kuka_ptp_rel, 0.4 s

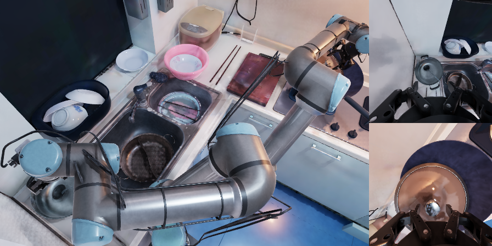R joints -193 -129 -53 -87 112 -152, -197 -953 426, 37 -9 -93, -69 64 -34, 75. L joints -44 -54 -111 -86 71 -138, 373 284 597, 45 -1 -89, 2 -100 2, 88. Camera -127 299 1315, 32 -46 -83, -82 -57 0

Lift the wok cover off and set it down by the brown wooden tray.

R: PTP_REL {A1 0.21, A2 0.00, A3 -0.94, A4 1.03, A5 0.00, A6 0.22}
R: GRIP(71.4)
